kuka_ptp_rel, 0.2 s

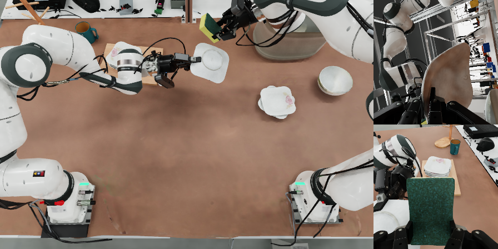R joints 31 11 -4 -109 59 136 -92, 576 -101 335, 12 72 -68, 99 -16 1, 54. L joints 2 49 -38 -106 -100 103 -100, 470 -33 290, -14 -92 36, 19 -38 -90, 10. Camera -92 7 1032, 36 1 -93, 0 -100 -1

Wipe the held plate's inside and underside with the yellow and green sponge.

R: PTP_REL {A1 -1.04, A2 -1.10, A3 -0.56, A4 -1.08, A5 0.11, A6 -1.03, A7 -1.30}
R: GRIP(13.2)
L: PTP_REL {A1 0.25, A2 -2.45, A3 1.04, A4 -0.48, A5 1.81, A6 1.01, A7 1.32}
L: GRIP(0.0)
